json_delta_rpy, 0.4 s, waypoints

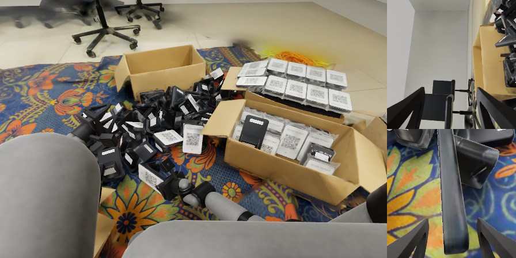R 443 178 63, 42 67 -61, 75 -63 -18, 54. L 558 342 344, 86 -51 8, 7 -3 -100, 56. Base. Camera 64 61 779, 69 0 -72, 1 -100 2

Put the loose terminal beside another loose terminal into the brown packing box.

{"right": {"position": {"x": 0.6, "y": 1.4, "z": 1.3}, "rotation": {"roll": -0.4, "pitch": 0.2, "yaw": -0.1}, "grip": 0.16}, "left": {"position": {"x": 0.0, "y": 0.0, "z": 0.4}, "grip": 0.63}}
